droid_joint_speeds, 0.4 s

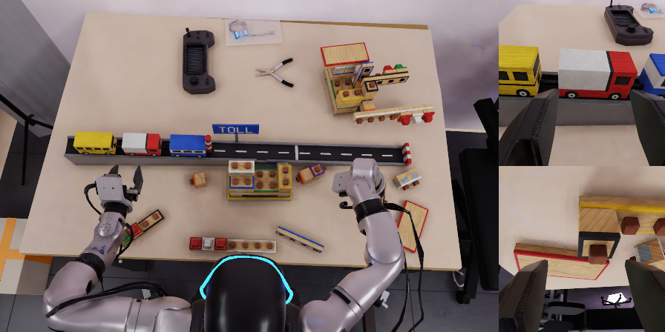R joints -84 -61 81 29 -16 30 89, 311 -316 76, -11 -43 -90, 98 -20 -3, 55. L joints -25 103 -56 -13 -98 -31 11, 331 308 144, 97 2 -26, 2 -100 0, 51. Camera 49 -6 985, 34 2 -94, 6 -100 0

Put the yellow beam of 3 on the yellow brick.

[-0.04, 0.10, 0.09, 0.18, -0.03, -0.07, -0.01, 0.33, 0.00, 0.00, 0.00, 0.00, 0.00, 0.00, 0.00, 0.37]
